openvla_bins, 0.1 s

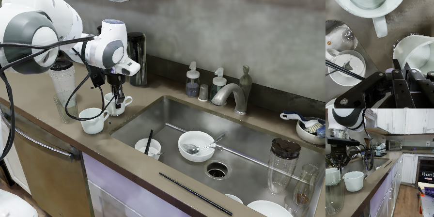R -184 -15 1080, -6 80 60, -40 -57 71, 8. Camera 623, 0 -85 -53

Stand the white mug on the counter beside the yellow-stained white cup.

128 128 128 128 128 128 1
